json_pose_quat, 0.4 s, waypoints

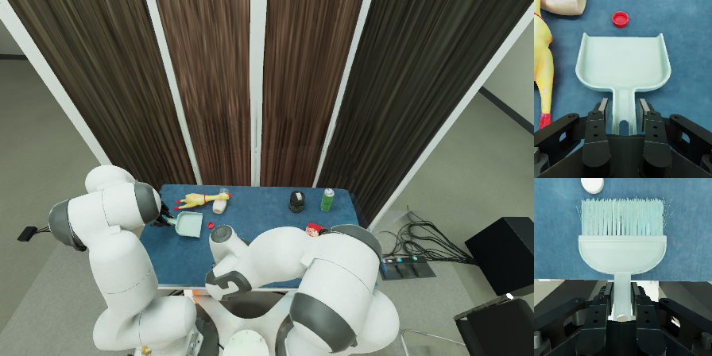R 219 74 99, -3 0 -100, 3 -100 0, 19. L 467 410 82, 4 -51 -86, -100 -8 0, 32. Camera -111 -57 1082, 66 -1 -75, 3 -100 3
{"right": {"position": [0.219, 0.074, 0.099], "rotation": [0.001, -1.000, -0.013, 0.014], "gripper": 0.019}, "left": {"position": [0.467, 0.410, 0.082], "rotation": [0.181, 0.709, -0.653, 0.194], "gripper": 0.032}}

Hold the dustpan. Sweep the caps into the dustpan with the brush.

{"right": {"position": [0.219, 0.074, 0.100], "gripper": 0.000}, "left": {"position": [0.468, 0.411, 0.073], "rotation": [0.181, 0.709, -0.652, 0.197], "gripper": 0.000}}
